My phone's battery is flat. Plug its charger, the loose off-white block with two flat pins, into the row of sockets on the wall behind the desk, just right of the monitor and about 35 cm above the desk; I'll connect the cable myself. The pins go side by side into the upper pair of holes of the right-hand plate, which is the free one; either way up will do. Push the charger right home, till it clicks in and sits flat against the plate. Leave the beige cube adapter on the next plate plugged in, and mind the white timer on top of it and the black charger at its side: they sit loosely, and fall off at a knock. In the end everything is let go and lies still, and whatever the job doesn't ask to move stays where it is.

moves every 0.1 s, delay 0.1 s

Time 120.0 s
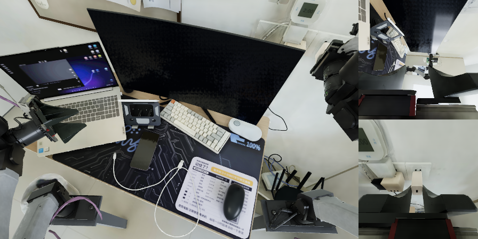C558 R605594363537504593593500463029 L423619327571510570510401505067

R501495500503500500490
R501495499503500500490
R500496498
R500497498
R500498497
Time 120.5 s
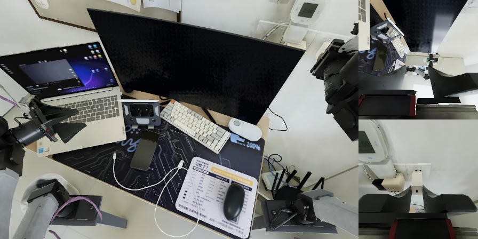C558 R605593363537503593593501463029 L423619327571510570510401505067

R500500500500500500490
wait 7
R501500500
R502500500500501500490
R503500499
R503500499
R504500499500502500490
R504500499
R504500499
R504500500
R504500500
R503500500
R502500500
R502500500
R500500500
R500500500500500500490
hold
hold
hold
hold
hold
hold
R502500500
R503500499500502500490
R503500499
R504500499
R504499500
R504499500500502500490
R505499501
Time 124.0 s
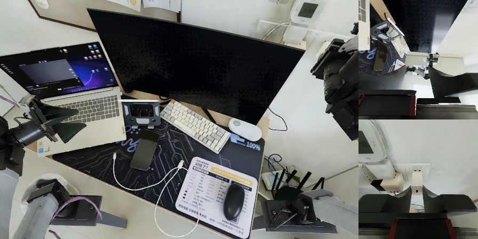C558 R606593364538503592592501462029 L423619327571510570510401505067

R506500500
R506500500
R506500501
R505500500
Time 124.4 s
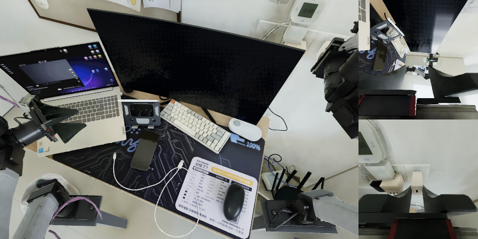C558 R606593364538503592592501462029 L423619327571510570510401505067

R505500500
R505500500
R505500500
R500500500500500500490
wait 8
R501500502
R502500502
R501500502
R501500502
R505500509
R505500511
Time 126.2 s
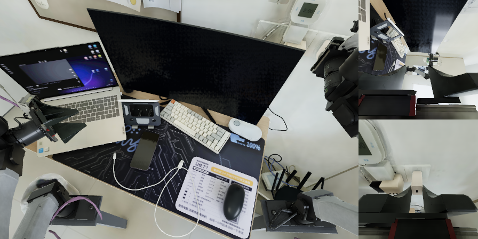C558 R606593365539504592592500461029 L423619327571510570510401505067

R505500510
R505499510
R506498511
R505500511
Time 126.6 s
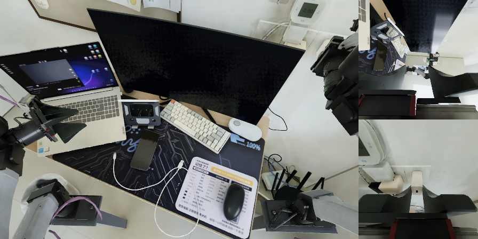C558 R607593366539504592592501461029 L423619327571510570510401505067

R500500500
R500500500
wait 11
R501501504
R501501504
R501501504
R501501504
R505501515
R507501518
R506500516
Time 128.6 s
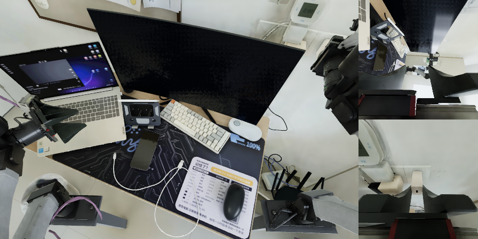C558 R607593367539504592592501461029 L423619327571510570510401505067

R505498513
R506497514
R506496515
R500500500500500500490
hold
R500501501
R500504502
R500504501
R499504501
R499504501
R499504501
R499504501
R499504501
R500504501
R500504501
R499504501
R499504501
R499504501499500500528
R499504501499500500528
R500504501499500500523
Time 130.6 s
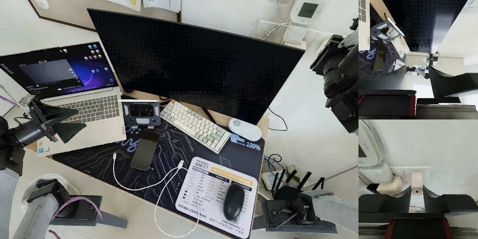C558 R608593367539504592592501461043 L423619327571510570510401505067

R500504501
R499504501
R499504501
R499504501
R497501495
R495497490
R492490477
R488482469
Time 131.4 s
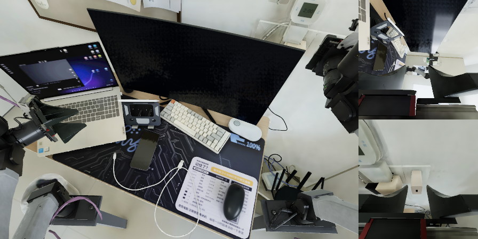C558 R607595365539507592592498461056 L423619327571510570510401505067

R489475467503500501500
R493476471504501501500
R496486479
R496492483
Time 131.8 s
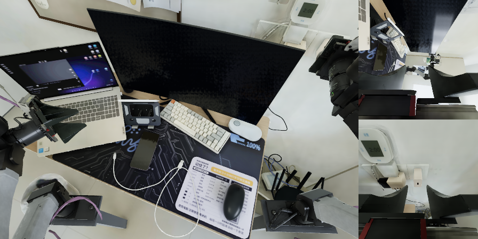C558 R603588357538504592592500462056 L423619327571510570510401505067

R496494485
R496492486
R498491486
R498492487
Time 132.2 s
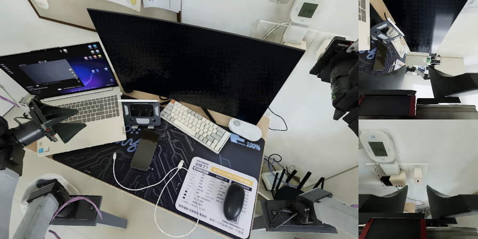C558 R602586354539504592592500461056 L423619327571510570510401505067

R498494488
R497494488
R497495489
R498495491
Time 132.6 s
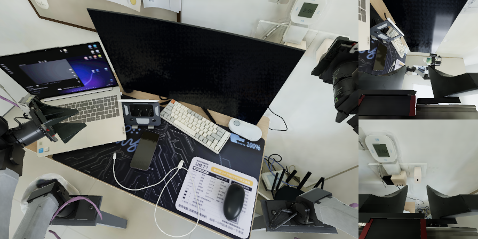C558 R601585351539504592592500461056 L423619327571510570510401505067

R500497493
R500498495
R500499496
R499499496
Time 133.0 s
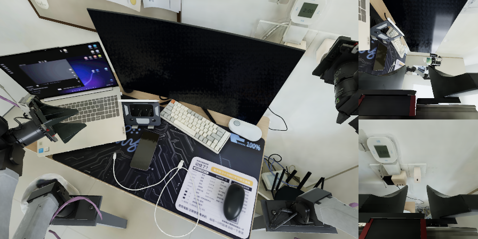C558 R601584350540504592592500460056 L423619327571510570510401505067

R499499496
R499499496
R499499496
R499499496
R499498497
R500499498
hold
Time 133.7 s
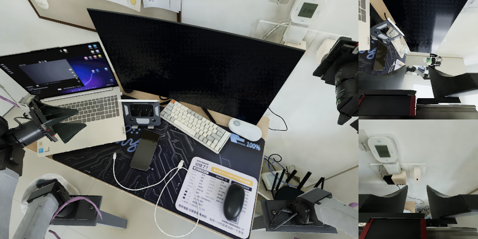C558 R600584349539504592592500461056 L423619327571510570510401505067

hold
hold
hold
hold
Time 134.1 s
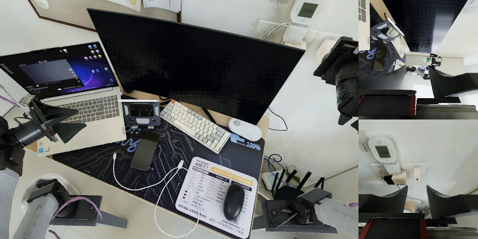C558 R600583349539504592592500461056 L423619327571510570510401505067

hold
hold
hold
hold
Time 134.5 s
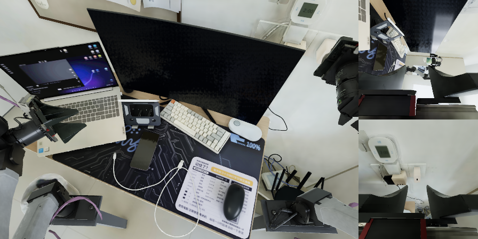C558 R600583349539504592592500461056 L423619327571510570510401505067

hold
hold
hold
hold
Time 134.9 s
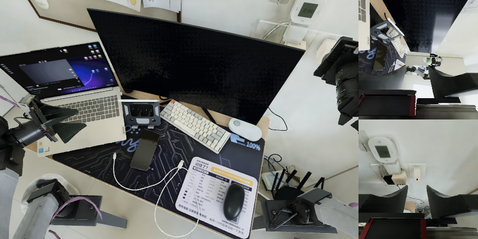C558 R600583349539504592592500461056 L423619327571510570510401505067

done
